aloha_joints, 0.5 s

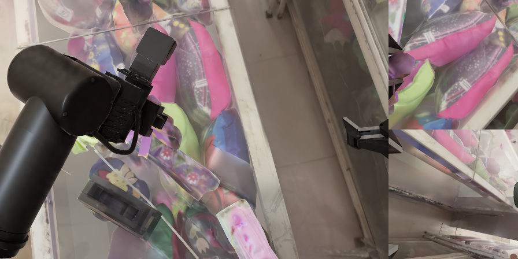R joints -1 -6 -16 -132 33 70 61, 467 -336 102, 79 21 -57, 25 -97 -2, 107. L joints -63 13 -49 -73 71 89 22, 544 39 65, 28 -21 -94, -65 -76 -2, 30. Camera 213 23 880, 33 -7 -94, -20 -98 0
[-1.099, 0.234, -0.851, -1.268, 1.236, 1.556, 0.384, 0.28, -0.014, -0.111, -0.284, -2.297, 0.572, 1.227, 1.068, 1.00]

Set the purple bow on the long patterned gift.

[-0.934, 0.230, -0.726, -1.235, 1.848, 1.391, 1.207, 0.19, -0.014, -0.111, -0.284, -2.297, 0.572, 1.227, 1.068, 1.00]
